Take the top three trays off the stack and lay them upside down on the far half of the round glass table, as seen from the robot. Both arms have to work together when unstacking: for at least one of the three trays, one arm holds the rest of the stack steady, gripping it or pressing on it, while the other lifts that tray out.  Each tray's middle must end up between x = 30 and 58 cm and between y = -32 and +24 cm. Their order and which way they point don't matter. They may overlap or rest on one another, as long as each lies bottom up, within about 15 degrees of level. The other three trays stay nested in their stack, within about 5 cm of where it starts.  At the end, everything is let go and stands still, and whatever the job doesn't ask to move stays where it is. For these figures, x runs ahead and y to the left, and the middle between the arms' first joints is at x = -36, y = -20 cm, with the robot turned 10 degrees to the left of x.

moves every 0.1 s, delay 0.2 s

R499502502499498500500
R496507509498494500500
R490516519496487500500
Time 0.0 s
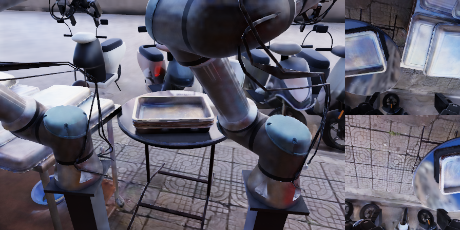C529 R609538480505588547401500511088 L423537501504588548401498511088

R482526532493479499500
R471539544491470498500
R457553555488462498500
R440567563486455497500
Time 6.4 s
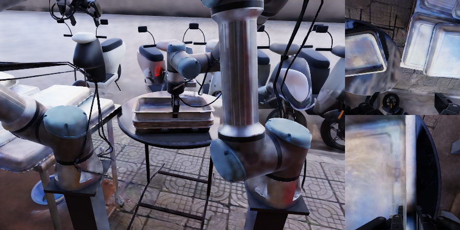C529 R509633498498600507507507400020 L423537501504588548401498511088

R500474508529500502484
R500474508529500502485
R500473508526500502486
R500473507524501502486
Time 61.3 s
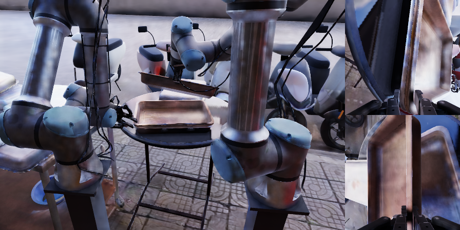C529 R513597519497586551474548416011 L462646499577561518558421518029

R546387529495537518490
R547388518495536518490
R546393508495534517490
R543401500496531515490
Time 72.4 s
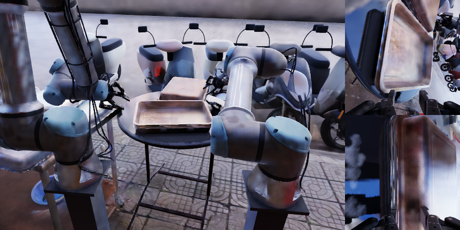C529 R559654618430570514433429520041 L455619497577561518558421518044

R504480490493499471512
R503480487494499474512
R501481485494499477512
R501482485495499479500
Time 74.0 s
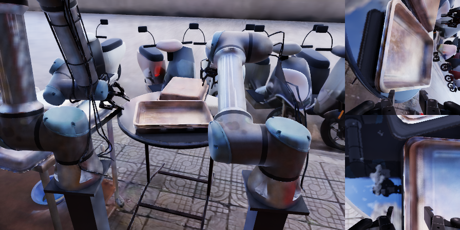C529 R560643609480598501405481525053 L455619497577561518558421518044

R499494496
R499494496
R499494496
R499495496
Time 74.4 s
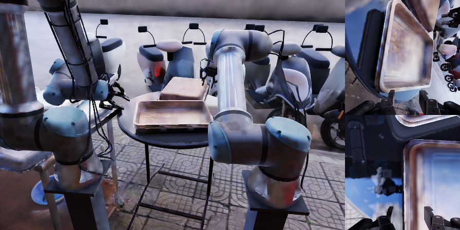C529 R560642607481598500405482525053 L455619497577561518558421518044

R499495496
R499495497
R499495497
R498495497
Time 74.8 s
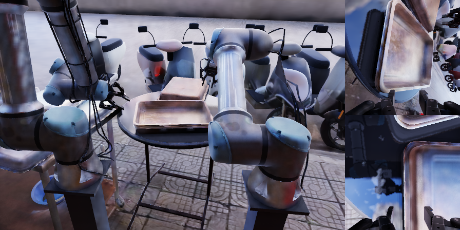C529 R560641607481598500405482525053 L455619497577561518558421518044

R498495497
R498495497
R499495497
R499495497
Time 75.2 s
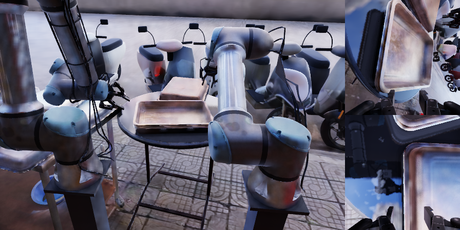C529 R560641606481598500405482525053 L455619497577561518558421518044

R499495497
R499496498
R499497498
R500497499
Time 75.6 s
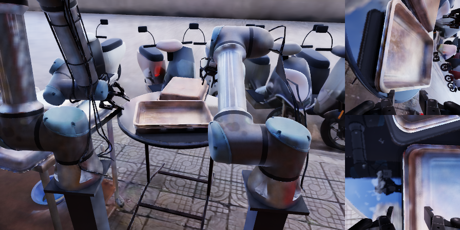C529 R560640605481598500405482525053 L455619497577561518558421518044

R500497499
R500497500
R500498500
R500498500
R500498500
R500498500
R500498500
R500498500
R500498500
R500498500
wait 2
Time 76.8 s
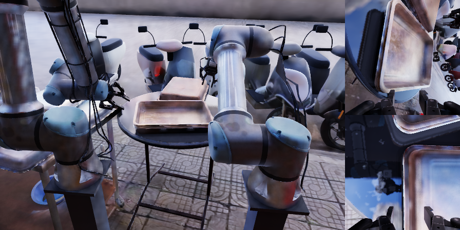C529 R560639605482598500405482525053 L455619497577561518558421518044

hold
hold
hold
hold
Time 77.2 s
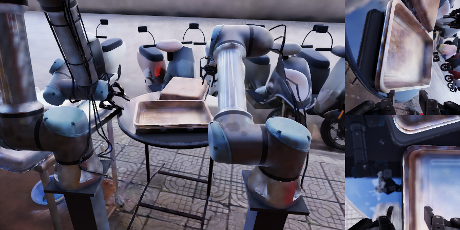C529 R560639605482598501405482525053 L455619497577561518558421518044

hold
hold
hold
hold
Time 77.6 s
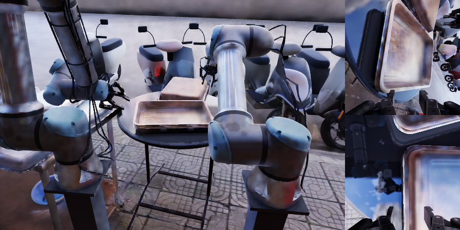C529 R560639605482598501405482525053 L455619497577561518558421518044

hold
hold
hold
hold
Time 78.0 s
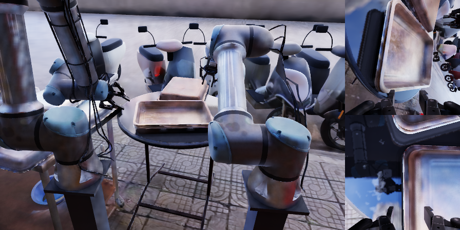C529 R560639605482598501405482525053 L455619497577561518558421518044

hold
hold
hold
hold
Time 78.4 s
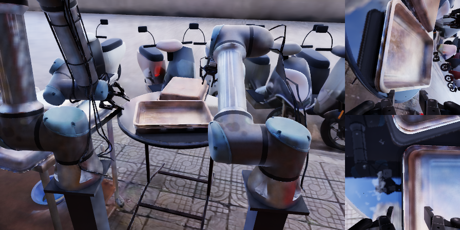C529 R560639605482598501405482525053 L455619497577561518558421518044

done
